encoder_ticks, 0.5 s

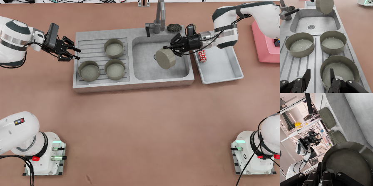R joints -12 34 34 -120 85 117 -30, 476 -97 204, -14 98 -14, -46 -18 -87, 7. L joints 27 4 -28 -141 -60 122 135, 452 362 188, -2 -77 -63, -100 2 0, 43. Camera -99 33 1037, 36 1 -93, 0 -100 -1
1913,2440,2432,684,3017,3374,1708,7,2360,2091,1734,448,1362,3432,3586,43

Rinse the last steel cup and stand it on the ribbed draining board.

1925,2383,2450,664,2930,3404,1550,0,2360,2091,1734,448,1362,3432,3586,42
